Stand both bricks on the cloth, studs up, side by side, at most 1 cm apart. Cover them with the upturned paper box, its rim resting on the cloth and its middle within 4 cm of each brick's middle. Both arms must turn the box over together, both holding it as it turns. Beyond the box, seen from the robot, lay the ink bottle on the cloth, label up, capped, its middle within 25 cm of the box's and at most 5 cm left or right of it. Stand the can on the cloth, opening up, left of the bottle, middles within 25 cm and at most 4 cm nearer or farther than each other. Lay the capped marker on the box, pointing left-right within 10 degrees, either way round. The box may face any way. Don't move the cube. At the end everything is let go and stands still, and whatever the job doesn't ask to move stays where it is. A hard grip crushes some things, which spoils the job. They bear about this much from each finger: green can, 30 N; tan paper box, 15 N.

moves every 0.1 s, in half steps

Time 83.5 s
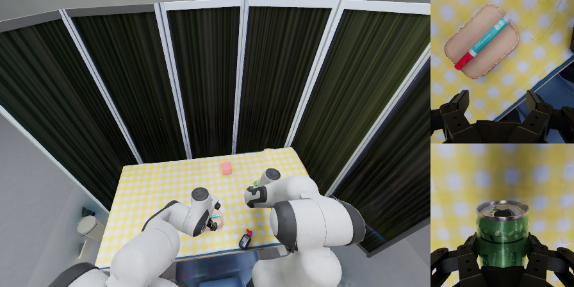C546 R564763384500599516400500497054e562622293 L482749337500600500581500442076e441620249

R499498492
R499498496
hold
hold
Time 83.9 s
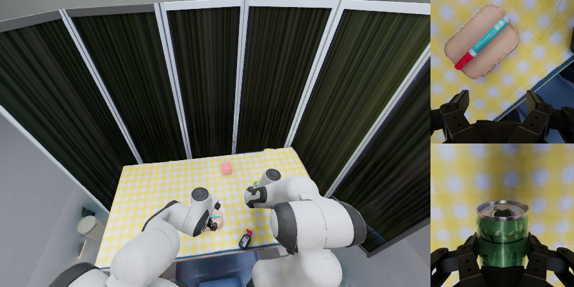C546 R564763382499599516400500496054e562621292 L482749337500600500581500442076e441620249

hold
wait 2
R479500503499506508500
R461496505498514516500
R433494505495522526500
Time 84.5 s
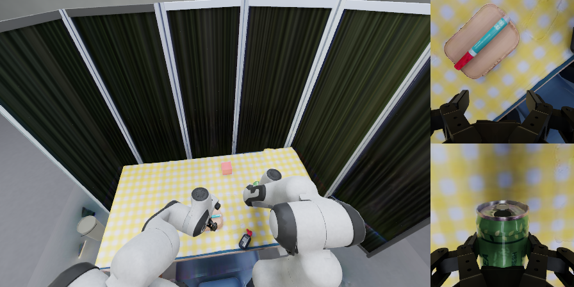C546 R561763382495599516400495501054e561621292 L482749337500600500581500442076e441620249

R412488511494526531500
R427488515495518524500
R423486518495520524500
R419488518492524527500
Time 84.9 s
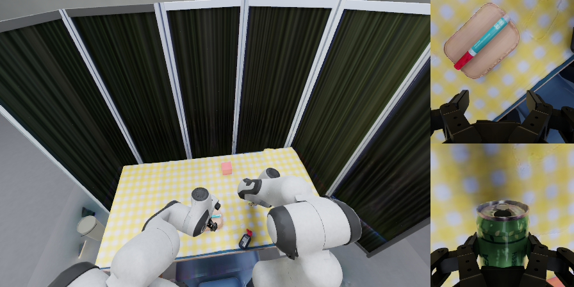C546 R550761382483598514403481514054e559621291 L482749337500600500581500442076e441620249

R437492516493520521500
R429490517491520525500
R421492518488524529500
R437494518491520523500
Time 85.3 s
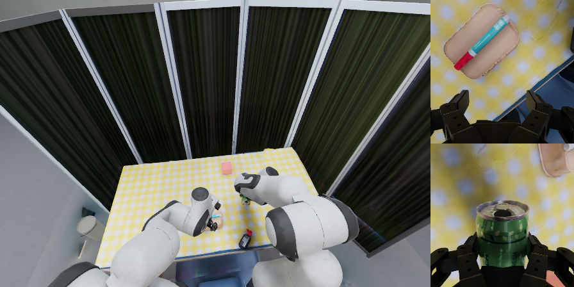C546 R540759382472595512408469525054e558621291 L482749337500600500581500442076e441620249

R427494521489522525500
R419498520484524526500
R435502520487520523500
R427504521483524524500
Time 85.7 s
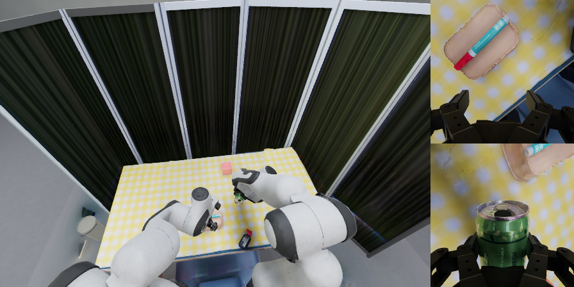C546 R530757382461591511415460535054e557621291 L482749337500600500581500442076e441620249

R416506523480528528500
R433510522481524522500
R424510524479524523500
R416510523476526527500
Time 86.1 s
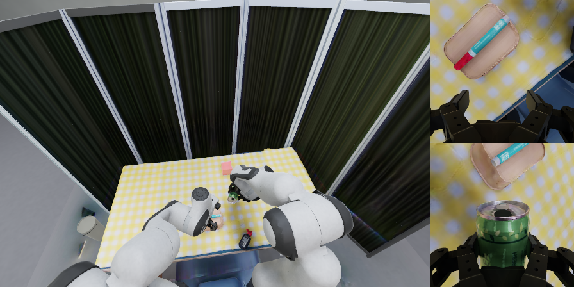C546 R520755383450586509425452546054e557622293 L482749337500600500581500442076e441620249

R432512524479522521500
R426512523477522523500
R418510524475526525500
R433512522477522519500
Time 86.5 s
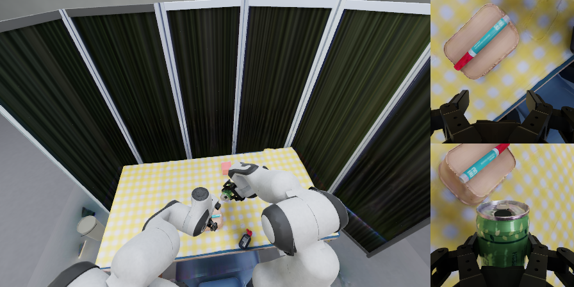C546 R509754384440580507437448557054e556623296 L482749337500600500581500442076e441620249

R424512522475522523500
R417510521470524526500
R433512522475520521500
R427514521473520521500
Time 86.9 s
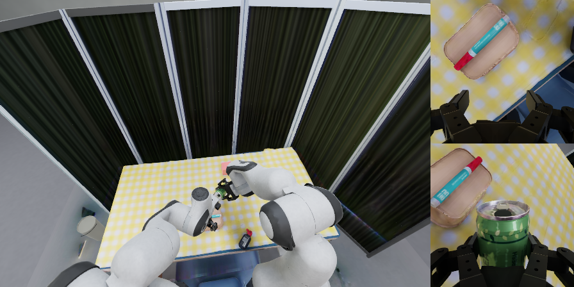C546 R499752384432573506449447568054e556624300 L482749337500600500581500442076e441620249

R419512522469522524500
R433514520473518521500
R425514520469518522500
R419514522467518524500
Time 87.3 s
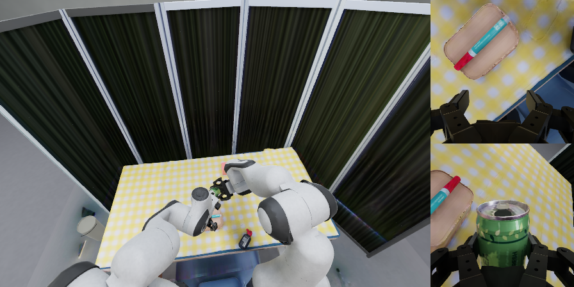C546 R489751385424564504461449577054e555626304 L482749337500600500581500442076e441620249

R433516520471516518500
R425516520469516520500
R417516519465516524500
R433516518469514520500
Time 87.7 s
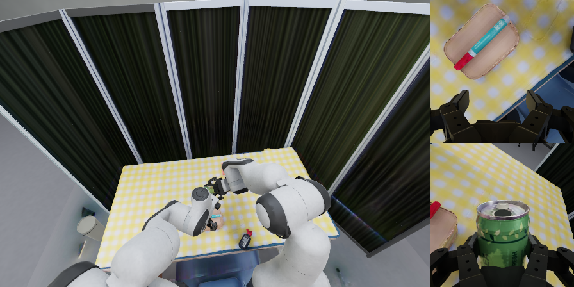C546 R479749386417555502472455585054e554628308 L482749337500600500581500442076e441620249

R425518520467514522500
R419518522463514523500
R433518518467512518500
R425520519465510520500
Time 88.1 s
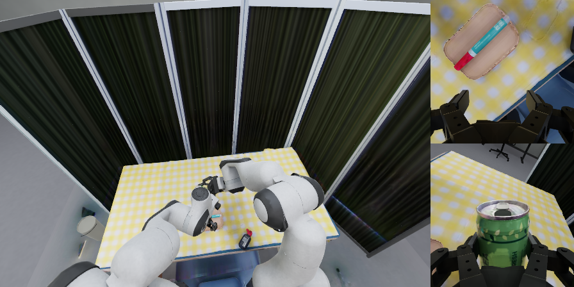C546 R469747386411545500482463591054e554631314 L482749337500600500581500442076e441620249

R417518519461512523500
R433520518467510518500
R425522519463508521500
R417520517459508523500
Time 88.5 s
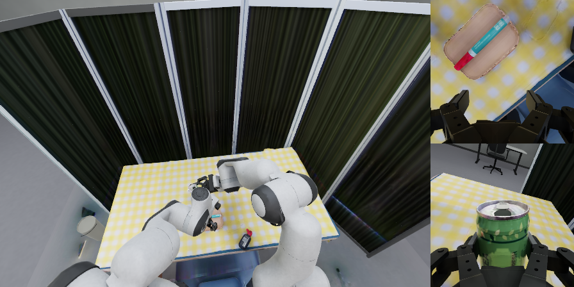C546 R460746387407536499488472595054e553634318 L482749337500600500581500442076e441620249

R433522516465506518500
R423530516463506519500
R419534518461506521500
R431534515465506518500
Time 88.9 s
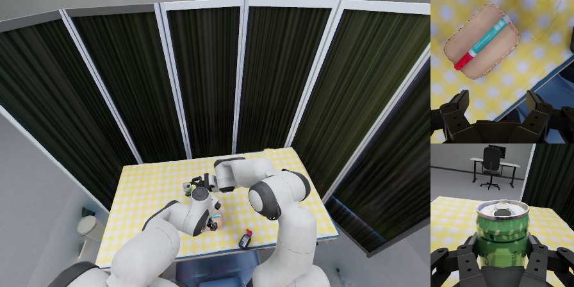C546 R449745388403524497494487599054e552640325 L482749337500600500581500442076e441620249

R446556515470504512500
R462570513477502509500
R470574512479502505500
R476574513481502506500
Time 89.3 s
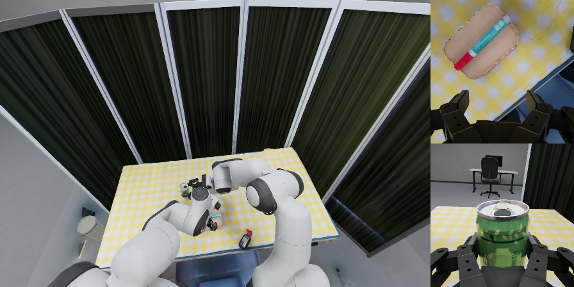C546 R444749388402518497496494600054e551646331 L482749337500600500581500442076e441620249

R478568511483500504500e495564552
R481558510488500502500
R485554508490500501500
R489550505492498499500
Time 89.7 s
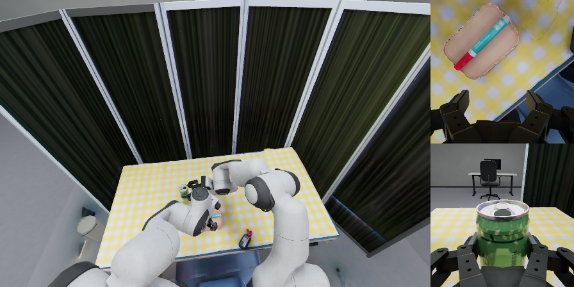C546 R442754389401516497497498600054e550650335 L482749337500600500581500442076e441620249

R491552505494498499500
R494554503494498497500
R494556501494498497500
R496552501
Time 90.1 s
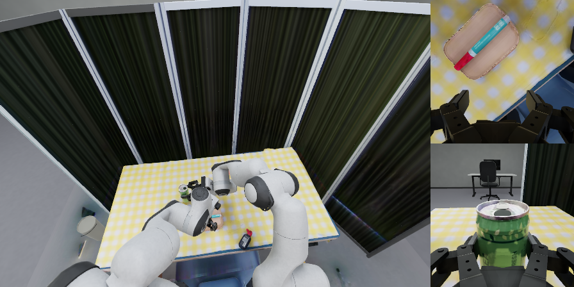C546 R442755389401516497497499600054e550652336 L482749337500600500581500442076e441620249

R496548501
R496544501
R496540501
R496540501
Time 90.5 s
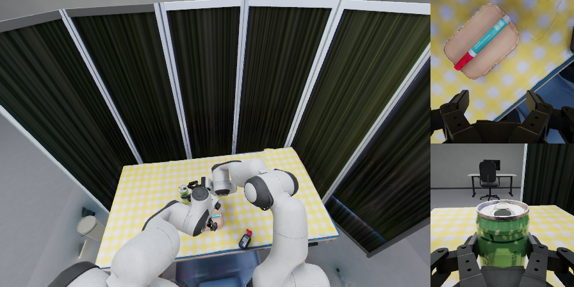C546 R442756390401515497497499600054e550653337 L482749337500600500581500442076e441620249

R496538501
R496530499
R498520500
R500508500
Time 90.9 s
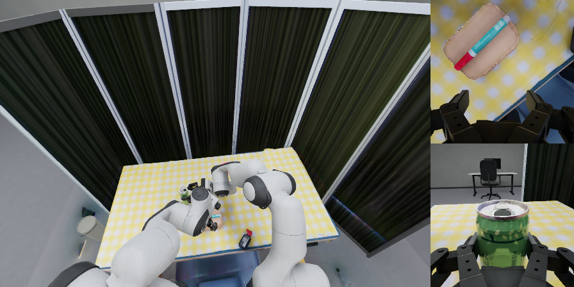C546 R441761390401516496496501600054e550657339 L482749337500600500581500442076e441620249

hold
R504498499
R504498499
R504498497
R504498497
R504498497
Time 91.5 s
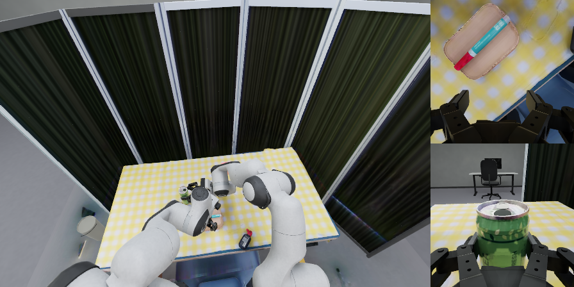C546 R441761390401516496496500600054e550657339 L482749337500600500581500442076e441620249

R504498497
R504496497
R504496497
R502496496
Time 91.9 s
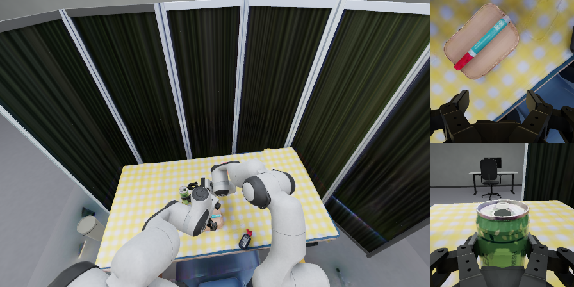C546 R441762390402517496496501600054e549656339 L482749337500600500581500442076e441620249

R503496494
R503496494
R501496494
R501496496
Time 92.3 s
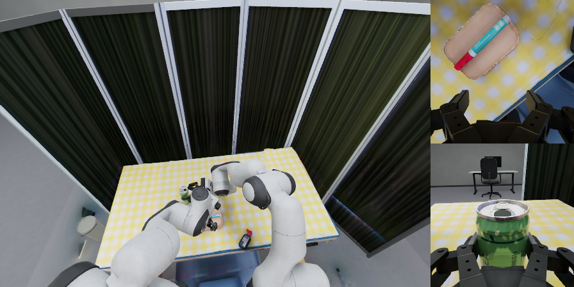C546 R441762390402517496496501600054e549656339 L482749337500600500581500442076e441620249

R500496498
hold
hold
hold
hold
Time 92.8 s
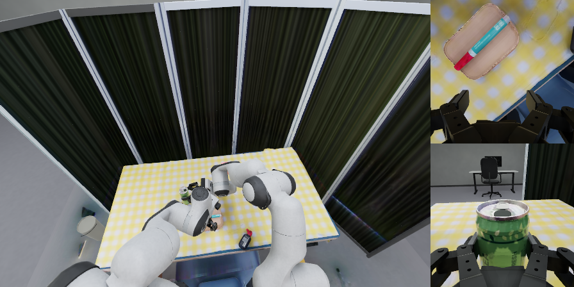C546 R442761390402518496496501600054e549656338 L482749337500600500581500442076e441620249

R498498502500500502531
R498498502500500502531
R498498502500500502529
R498498502500500502518
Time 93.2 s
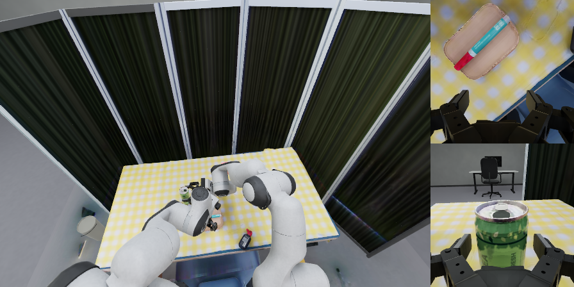C546 R442761390402518496496501600082e549656338 L482749337500600500581500442076e441620249

R498498502500500502506
hold
hold
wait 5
R528490504 L525508493
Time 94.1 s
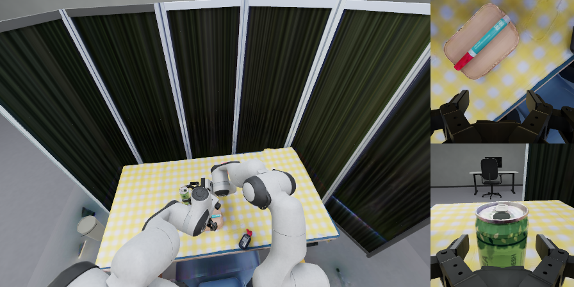C546 R442761390402517496496501600085e550655338 L482749337500600500581500441076e441620250

R556478503 L550514488
R554478501 L550516488
R573472495 L567522484
R582470486 L577526482
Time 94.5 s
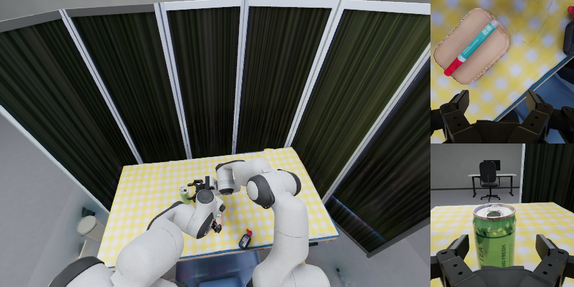C546 R449758392401515497497501600085e554654338 L488751336500600501579501439076e442620252

R593466480 L589528481496494499500
R575472480 L575524483496494499500
R580474476 L577526484496494499500
R582476470 L579528484496494499500
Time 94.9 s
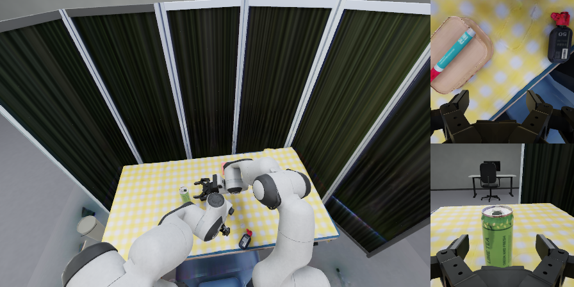C546 R460754392401515497497501600085e559648334 L499753333501600501579500439076e445619257

R591476467 L585530483498494502500
R576482472 L570526487498494502500
R581482470 L574526485498494500500
R583482468 L576526486498494500500
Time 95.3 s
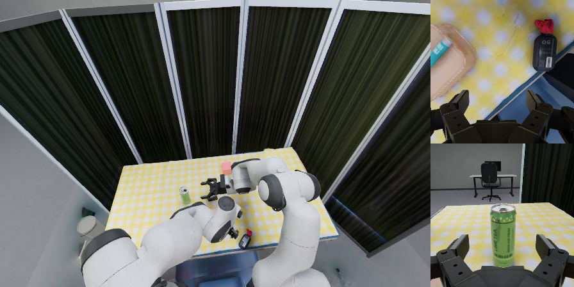C546 R472752390401515496496501600085e563644330 L509757331501600501579500439076e448620264

R591480463 L585528483498494500500
R575484469 L571524485498494500500
R579482470 L577526484496494499500
R581482468 L579526484496494499500
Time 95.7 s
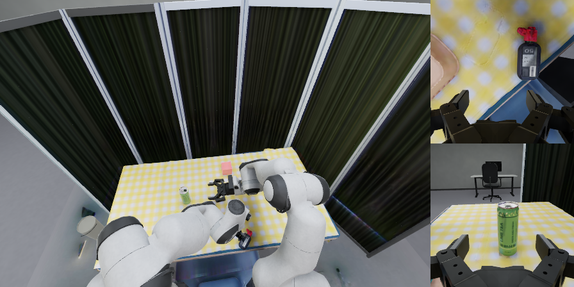C546 R483750387401515496496501600085e567640326 L519760329500600501579500439076e452621272

R589480465 L587528481498494500500
R572482471 L573524483498494500500
R576482472 L569522483496494499500
R579480470 L560520486496494499500
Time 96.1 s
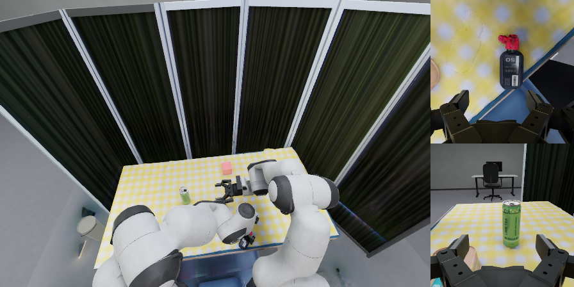C546 R494748384401515496496501600085e570637322 L529763326500600501579500439076e455623280

R589480467 L560520488498494500500
R572482473 L550516490498494500500
R576480474 L535510494498492500500
R578480472 L518506498498492500500
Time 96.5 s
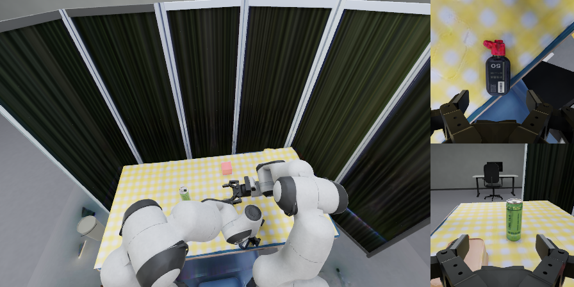C546 R506745381401515496496501600085e573635319 L535765324501600500579499439076e458624285

R587478469 L508502503500494502500
R570482475 L503500504500494502500
R574482475 L503500504500494502500
R576480474 L504500502
